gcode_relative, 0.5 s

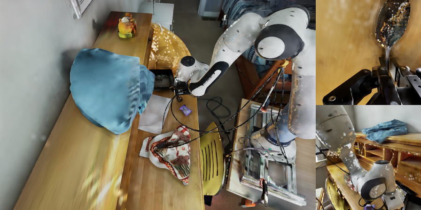R 554 -174 14, 12 -17 -98, 83 55 0, 8. Camera 407 527 887, 22 -52 -83, -92 -39 0

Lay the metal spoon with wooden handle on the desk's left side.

G91 G1 X0.0 Y0.2 Z0.3 A0.0 B0.0 C0.0 S0.0
